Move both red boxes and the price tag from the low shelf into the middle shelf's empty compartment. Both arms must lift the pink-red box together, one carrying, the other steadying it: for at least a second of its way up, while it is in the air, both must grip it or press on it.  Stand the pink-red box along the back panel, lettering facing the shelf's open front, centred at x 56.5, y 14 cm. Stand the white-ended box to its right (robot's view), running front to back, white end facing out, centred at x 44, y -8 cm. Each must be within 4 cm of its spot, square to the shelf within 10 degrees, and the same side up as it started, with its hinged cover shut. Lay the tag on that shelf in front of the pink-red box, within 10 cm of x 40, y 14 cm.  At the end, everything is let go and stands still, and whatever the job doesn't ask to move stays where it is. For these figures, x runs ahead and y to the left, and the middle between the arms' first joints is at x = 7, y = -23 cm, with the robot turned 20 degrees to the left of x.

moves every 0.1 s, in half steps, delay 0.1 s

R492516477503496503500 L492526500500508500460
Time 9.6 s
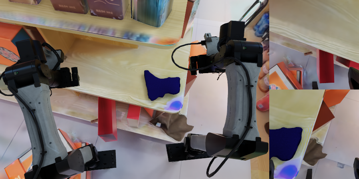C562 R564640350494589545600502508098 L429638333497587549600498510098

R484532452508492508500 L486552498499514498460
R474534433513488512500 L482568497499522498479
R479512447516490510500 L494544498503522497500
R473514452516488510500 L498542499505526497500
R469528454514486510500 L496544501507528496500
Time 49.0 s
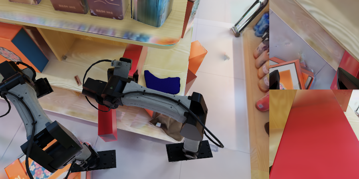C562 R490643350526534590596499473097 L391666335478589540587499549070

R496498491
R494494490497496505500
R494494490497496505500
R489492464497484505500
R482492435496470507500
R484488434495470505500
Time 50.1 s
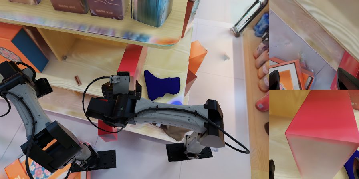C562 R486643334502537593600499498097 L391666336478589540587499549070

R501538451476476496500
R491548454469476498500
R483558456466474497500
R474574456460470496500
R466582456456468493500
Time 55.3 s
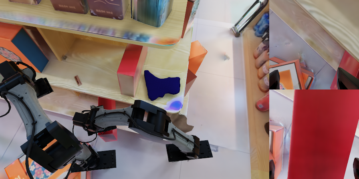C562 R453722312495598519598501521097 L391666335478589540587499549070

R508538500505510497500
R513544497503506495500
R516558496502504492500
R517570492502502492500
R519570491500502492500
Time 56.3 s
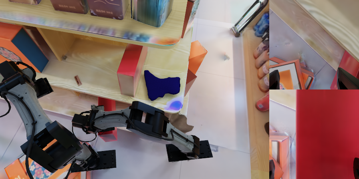C562 R449722314490596527599506515097 L391666335478589540587499549070

R538612481490502483500
R538614481488502482500
R541614480486502482500
R541614478484500481500
R541614478484500481500
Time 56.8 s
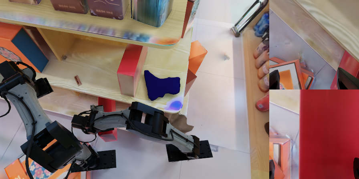C562 R449722315490595529599506515097 L391666335478589540587499549070

R541614478484500481500
R543614476484500481500
R543614476482500481500
R545614477482500481500
R546614475482500481500
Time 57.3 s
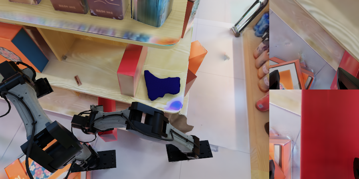C562 R448722315489595530599506515097 L391666335478589540587499549070

R546614475482500481500
R546616475482500481500
R546616473481500478500
R548616473481500478500
R548616473481500478500
R500500500500500500500
hold
R500494500
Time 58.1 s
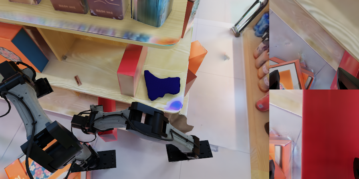C562 R448722315488595531599507515097 L391666335478589540587499549070

R501496496
R501496498
R504500499
R504500499
R507500498
R506500500
R516494494496500493500
R521488489492502490500
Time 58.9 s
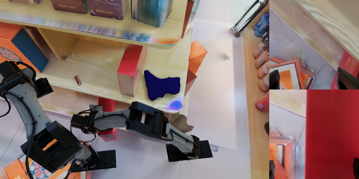C562 R448722315490595529599506515097 L391666335478589540587499549070

R517486490491502494500
R509488490492502498500
R511494490492502498500
R511494490494502498500
R511496490494502498500
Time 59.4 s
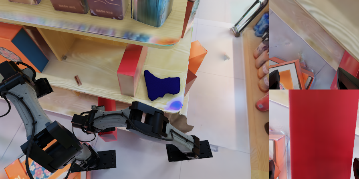C562 R452722313495597524599501513097 L391666335478589540587499549070

R513498491495502497500
R515498491495502497500
R512498495
R507496496
R507496498
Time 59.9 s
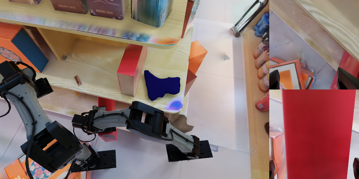C562 R453722312497598522599500512097 L391666335478589540587499549070

R507496498
R507496498
R507496498
R507496498
R507496498
R507496498
R504496499
R502494499
R500492500
R498492499
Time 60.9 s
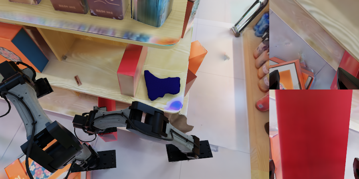C562 R455723311499598521599498512097 L391666335478589540587499549070

R496490501
R496490501
R498494501
hold
hold
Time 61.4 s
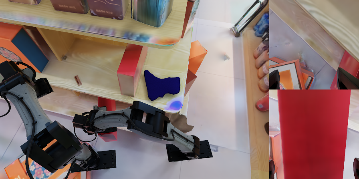C562 R454722311498598522599500512097 L391666335478589540587499549070

hold
R498508499
R498514499
R500524500
R502534501
R504548499
R507558498
R511554499498500493500
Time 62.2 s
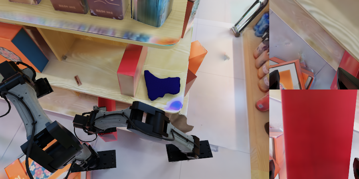C562 R453723312494597522599503512097 L391666335478589540587499549070

R515560498499498489500
R513566497499498489500
R515568498499498489500
R516566496499500489500
R516562496499500489500
